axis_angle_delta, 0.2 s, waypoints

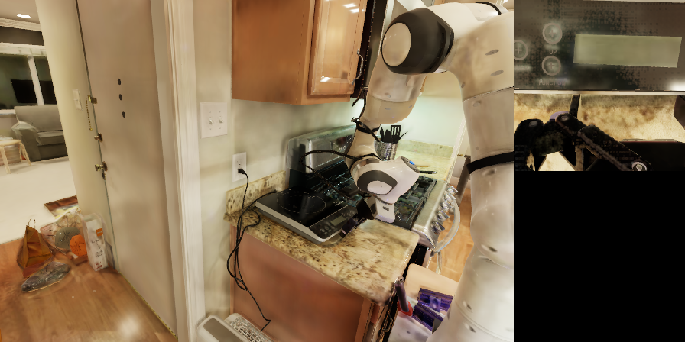R 342 -342 21, 43 -8 -90, -19 -98 0, 87. Camera 134 526 533, 56 -76 -33, -80 -60 3

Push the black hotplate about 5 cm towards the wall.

position: 0.1 -0.2 -0.6; rotation: -0.17 -0.91 0.37 4.7; gripper: 8.8
